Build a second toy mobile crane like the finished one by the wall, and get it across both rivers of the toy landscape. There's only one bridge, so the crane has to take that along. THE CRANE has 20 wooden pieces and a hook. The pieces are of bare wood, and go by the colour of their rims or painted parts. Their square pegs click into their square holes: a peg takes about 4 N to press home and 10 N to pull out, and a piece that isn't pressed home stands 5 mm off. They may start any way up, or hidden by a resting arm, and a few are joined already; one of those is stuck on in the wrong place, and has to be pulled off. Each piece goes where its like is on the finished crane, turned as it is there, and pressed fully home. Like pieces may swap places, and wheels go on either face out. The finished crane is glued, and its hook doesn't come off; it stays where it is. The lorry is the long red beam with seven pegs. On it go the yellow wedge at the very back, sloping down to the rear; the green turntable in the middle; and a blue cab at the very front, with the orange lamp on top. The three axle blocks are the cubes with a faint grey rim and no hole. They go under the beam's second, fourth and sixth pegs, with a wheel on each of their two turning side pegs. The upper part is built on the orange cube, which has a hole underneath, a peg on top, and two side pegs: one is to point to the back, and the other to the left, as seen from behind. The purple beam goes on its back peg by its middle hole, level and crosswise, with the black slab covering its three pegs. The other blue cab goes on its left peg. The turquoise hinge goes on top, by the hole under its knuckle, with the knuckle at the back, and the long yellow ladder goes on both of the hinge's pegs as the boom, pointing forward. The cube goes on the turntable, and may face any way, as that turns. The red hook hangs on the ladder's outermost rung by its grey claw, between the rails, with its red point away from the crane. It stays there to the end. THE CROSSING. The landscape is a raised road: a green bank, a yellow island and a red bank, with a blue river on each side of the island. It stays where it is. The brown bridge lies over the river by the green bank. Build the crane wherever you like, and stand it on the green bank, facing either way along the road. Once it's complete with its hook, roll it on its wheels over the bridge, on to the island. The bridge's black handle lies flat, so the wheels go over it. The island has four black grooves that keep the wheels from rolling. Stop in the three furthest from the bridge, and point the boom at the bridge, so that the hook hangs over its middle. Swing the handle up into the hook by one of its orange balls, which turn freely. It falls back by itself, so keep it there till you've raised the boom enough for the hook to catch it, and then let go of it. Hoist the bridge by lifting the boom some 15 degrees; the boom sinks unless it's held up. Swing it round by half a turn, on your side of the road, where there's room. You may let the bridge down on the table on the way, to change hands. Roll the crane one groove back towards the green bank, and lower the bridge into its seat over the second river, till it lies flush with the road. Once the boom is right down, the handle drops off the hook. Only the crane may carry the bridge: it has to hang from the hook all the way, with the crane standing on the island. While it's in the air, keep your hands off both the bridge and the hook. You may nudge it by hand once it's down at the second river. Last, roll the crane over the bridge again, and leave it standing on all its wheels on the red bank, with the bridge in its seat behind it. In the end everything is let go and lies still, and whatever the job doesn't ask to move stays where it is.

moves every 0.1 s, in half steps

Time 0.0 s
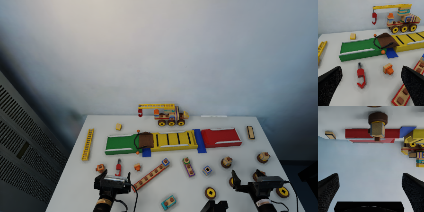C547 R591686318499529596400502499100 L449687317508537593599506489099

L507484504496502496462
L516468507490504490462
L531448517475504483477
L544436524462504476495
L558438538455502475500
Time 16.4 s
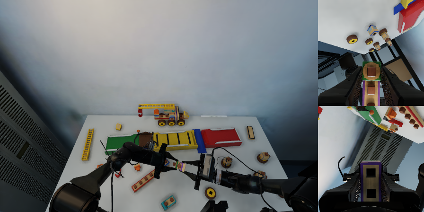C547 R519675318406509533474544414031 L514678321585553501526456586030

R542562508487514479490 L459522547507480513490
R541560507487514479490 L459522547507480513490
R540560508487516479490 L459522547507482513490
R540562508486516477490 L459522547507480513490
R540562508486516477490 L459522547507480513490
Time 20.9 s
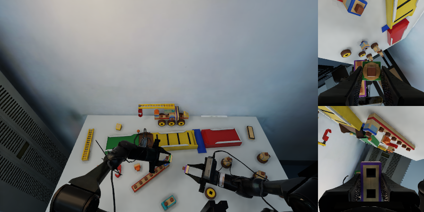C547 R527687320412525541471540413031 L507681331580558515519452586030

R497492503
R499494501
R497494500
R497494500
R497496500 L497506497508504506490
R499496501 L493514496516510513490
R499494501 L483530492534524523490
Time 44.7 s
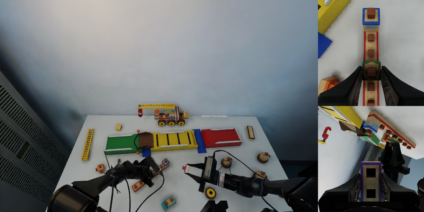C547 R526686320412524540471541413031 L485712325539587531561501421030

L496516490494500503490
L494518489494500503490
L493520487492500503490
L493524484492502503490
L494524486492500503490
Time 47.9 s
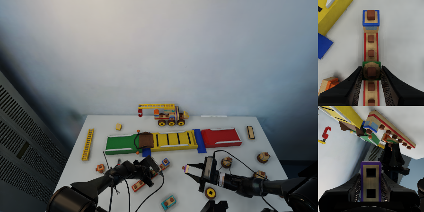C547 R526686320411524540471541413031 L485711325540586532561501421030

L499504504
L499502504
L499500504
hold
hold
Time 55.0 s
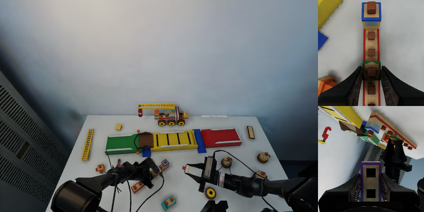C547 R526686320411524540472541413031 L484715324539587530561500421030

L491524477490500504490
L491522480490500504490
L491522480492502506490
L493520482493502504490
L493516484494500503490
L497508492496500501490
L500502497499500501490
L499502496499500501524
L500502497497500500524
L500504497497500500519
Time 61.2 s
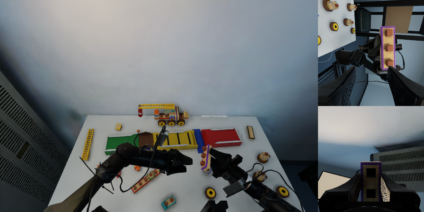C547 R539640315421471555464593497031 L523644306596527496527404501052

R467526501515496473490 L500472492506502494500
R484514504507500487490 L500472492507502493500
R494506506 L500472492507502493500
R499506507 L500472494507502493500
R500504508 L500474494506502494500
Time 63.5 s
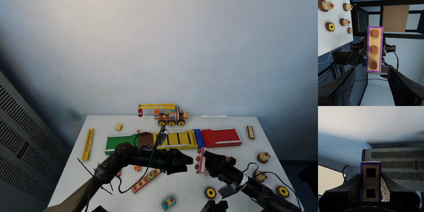C547 R535643314417476551475597504031 L523641305597525496525403499052

R501504510
R501504510
R501502507
R501502507
R501502507
R501502507 L503498497
R500502506 L506498494501500499500
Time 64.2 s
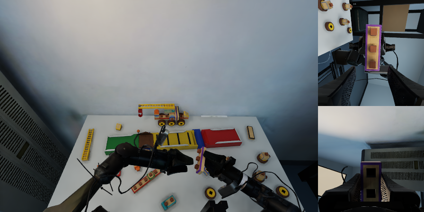C547 R535643314417477551475597504031 L523641304597524495524403499052

R500502506 L514500491504500499500
R501500507 L523502491506498497500
R501502507 L527508499
R500502506 L527512507
R501502504 L521516510
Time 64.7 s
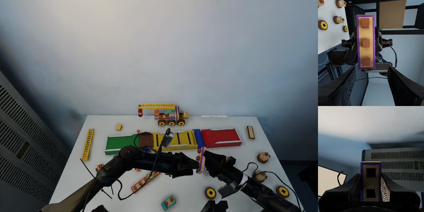C547 R535643315417477551475597504031 L527639301598521494521402494052

R500502506 L520518511499496504500
R500502506 L518520513499496504500
R501502504 L520518514499496504500
R500502506 L518514516499494501500
R500502506 L517512514499494501500
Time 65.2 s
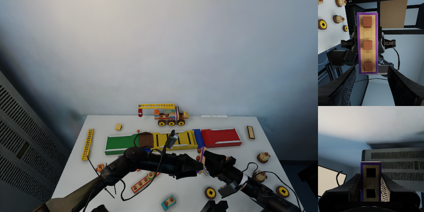C547 R535643315417477551475597504031 L531641300597522494521402495052

R501502504 L517512514499494501500
R501502504 L511512514499496504500
R500502506 L507512516499496504500
R500502506 L504510513499496504460
R501502504 L503512511499496504460
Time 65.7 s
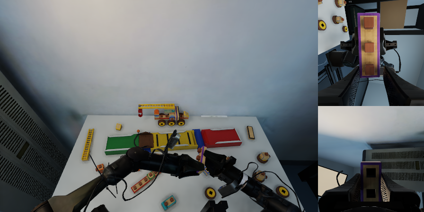C547 R535642315418476551474596504031 L532641301597522494522403494035

R501504504 L503512511499496504462
R499510504 L503508511499496501469
R500510503 L503508511499496501469
R500510503 L503508511499496501469
R499510504 L503508511
R500510503 L503508511
R500510503 L503508511
R500510506 L503508511
R500510506 L501508510
R500510503 L503508508
R500510503 L503508508
R500510503 L503508508
R500510503497500497514 L501508507
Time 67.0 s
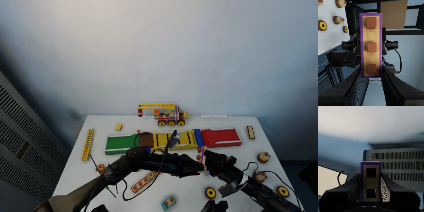C547 R535642315418475551474596504032 L532642301597522494522403494031

R500510503497500497509 L501506507
R501510501496500499506 L501506507
R503510500 L501508504
R516512493 L501508504
R528516486 L501508504
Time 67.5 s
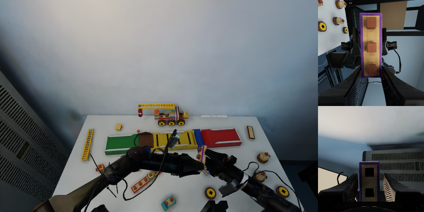C547 R537643315418477553474597503040 L532642302598522495521402495031

R535516479 L501512507501500504490
R538508473499498501500 L503518508504500507490
R537466480504500513500 L511546525524508521490
R532428487510502524500 L518574541543516534490
R523430494509502523500 L519602558558526544490
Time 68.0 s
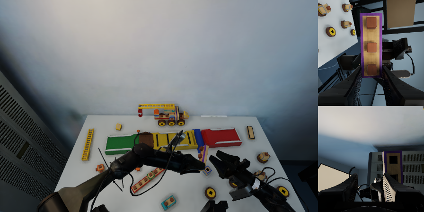C547 R545637312421469553468595508040 L535649306594533494532407481031

R517444500507502518500 L516618566565534548490
R511468503503502511500 L507624569568540551490
R507484501501502507500 L499626572568544551490
R506490500 L490626575564550549490
R504494501 L482628578561552549490
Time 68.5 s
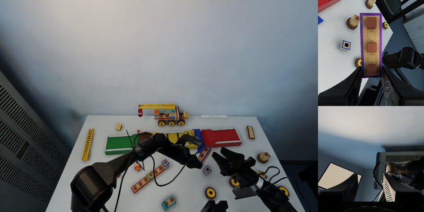C547 R546632312423464553464593511040 L538675320574566492545441433031

R504496501 L473628581557556551490
R504496501 L468626581554558551490
R503496503 L461624585551562551490
R503496503 L456622586548562551490
R503496503 L452618582543562548490
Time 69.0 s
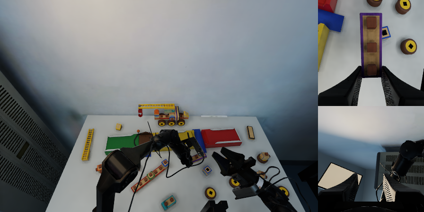C547 R546632312423463553463592511040 L533702337544590495521484404031

R504498504 L451612581538560547490
R504496504 L461592557526542534490
R503496503 L472576537516526521490
R503498503 L483550520507510510490
R503498503 L490532516506504506490
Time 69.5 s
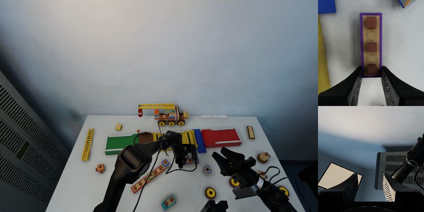C547 R546632312423463553463592511040 L528719344527596497498497400031

R503498503 L492516511
R503498503 L489510509
R504498504 L490506507
R504498504 L490506507
R503498503 L490506504
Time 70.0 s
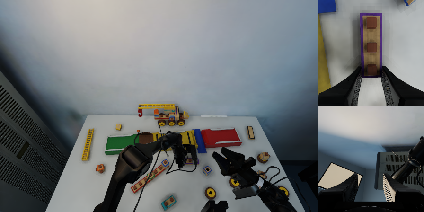C547 R546632312423463553463592511040 L528720345526596498497499400031

R503498503 L490506504
R503498503 L490506504
R503498503 L489506506
R503498503 L489506506
R503498503 L490506504
R503498503 L492504503
L492504503
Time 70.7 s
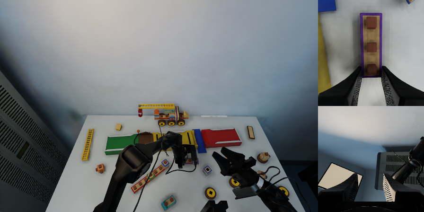C547 R546632312423463553463592511040 L527720345526597498497499400031

L493504501
L493504501
L493504501
L493504501
L493504501
L493504501
L493502501
L493502501
L496502501
L496502501
L494502500
L494502500
L494502500
L496502501
L496502501
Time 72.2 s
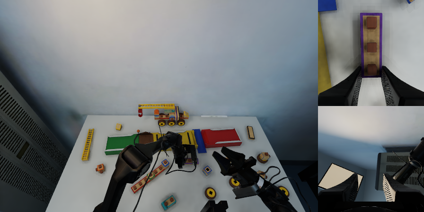C547 R546632312424463553462592511040 L527720345526597499497500400031

R507496518496506501523 L496502501499498501523
R516492538493512501523 L496502501499498501523
R536484581483526503511 L496502501499498501518
R551482616476538504500
R565486636470544507500 L500498500
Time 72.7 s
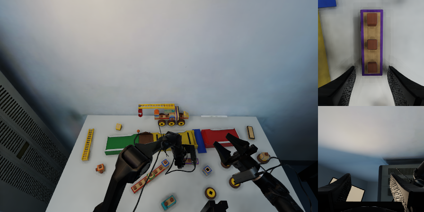C547 R552628325433466566461592508062 L526721345525597499498500400052

R575490640467546507500 L500496500
R584498637466548509500 L496480499
R591502633466546509500 L493466499
R598512628466546511500 L490450499
R602516621465546513500 L487440499
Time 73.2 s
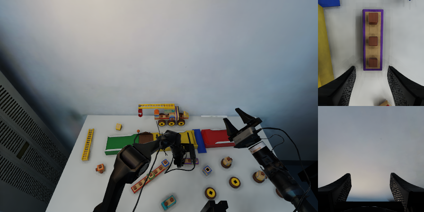C547 R570628354461481590456590500062 L525718345525597499499499400052

R606524614463546514500 L493450499
R612534611462546516500 L499464501
R616538599462546518500 L501476501
R619546593460546520500 L504482501
R620556583459544521500 L504482501
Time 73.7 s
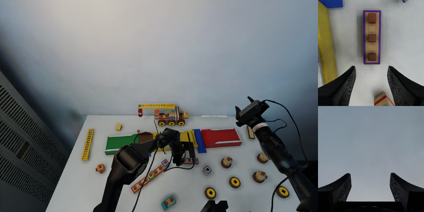C547 R591634375491502600445583493062 L524715345524597499499499400052

R620562577458544523500 L504482501
R622572568458544526500 L504482501
R620580558456544527500 L504482501
R617590546455544528500 L504482501
R615596538455544528500 L504484501
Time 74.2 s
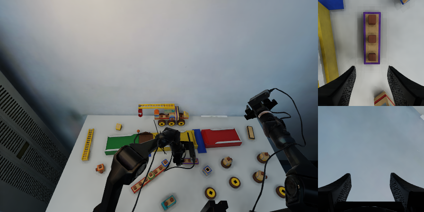C547 R619652391521536591425565491062 L524713345525597499498499400052

R610604525455544534500 L503490500
R608610517452542534500 L500496500
R598618504451540538500
R588624494451540541500
R575630481449538545500
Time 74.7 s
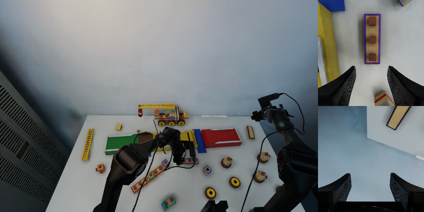C547 R640678394530571564408539500062 L524713346525597499498500400052

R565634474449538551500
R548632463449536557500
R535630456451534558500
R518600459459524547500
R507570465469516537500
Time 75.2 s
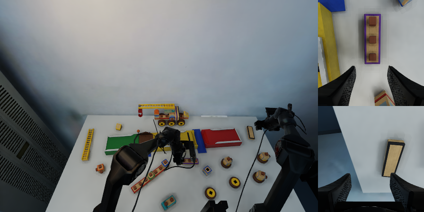C547 R650706388511595530402506517062 L524712346525597499498500400052

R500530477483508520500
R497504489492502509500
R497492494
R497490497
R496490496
